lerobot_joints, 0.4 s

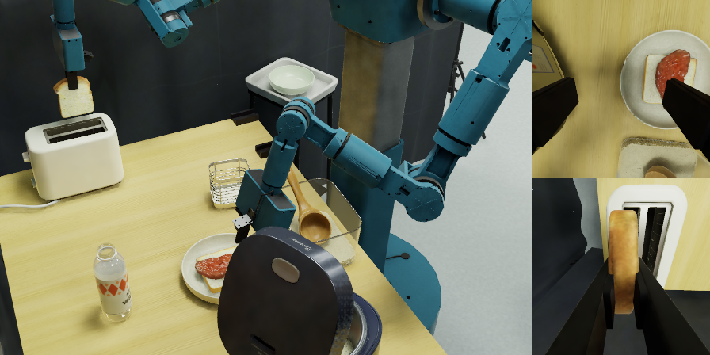R joints 158 -78 64 62 31 -119 31, 586 -486 281, 7 -3 -100, 24 97 -1, 11. L joints -118 -94 143 -97 -9 104 -45, 536 171 165, 30 -6 -95, -19 -98 1, 72. Torso joints 313. Base. Head -3 53. Camera 1153 979 1170, -49 -60 -62, -77 63 0
{"right_j1.pos": 158.4, "right_j2.pos": -78.2, "right_j3.pos": 64.1, "right_j4.pos": 61.8, "right_j5.pos": 30.8, "right_j6.pos": -119.2, "right_j7.pos": 31.4, "right_grip.pos": 16, "left_j1.pos": -118.3, "left_j2.pos": -94.2, "left_j3.pos": 143.1, "left_j4.pos": -96.9, "left_j5.pos": -8.6, "left_j6.pos": 103.6, "left_j7.pos": -44.9, "left_grip.pos": 100, "t1.pos": 312.5, "forward.pos": 0.0, "left.pos": 0.0, "turn_left.pos": 0.0, "pan.pos": -2.6, "tilt.pos": 52.6}

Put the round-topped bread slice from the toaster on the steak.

{"right_j1.pos": 157.0, "right_j2.pos": -81.2, "right_j3.pos": 68.9, "right_j4.pos": 67.6, "right_j5.pos": 33.4, "right_j6.pos": -121.5, "right_j7.pos": 36.4, "right_grip.pos": 14, "left_j1.pos": -118.3, "left_j2.pos": -94.2, "left_j3.pos": 143.1, "left_j4.pos": -96.9, "left_j5.pos": -8.6, "left_j6.pos": 103.6, "left_j7.pos": -44.9, "left_grip.pos": 100, "t1.pos": 312.5, "forward.pos": 0.0, "left.pos": 0.0, "turn_left.pos": 0.0, "pan.pos": -2.5, "tilt.pos": 52.5}
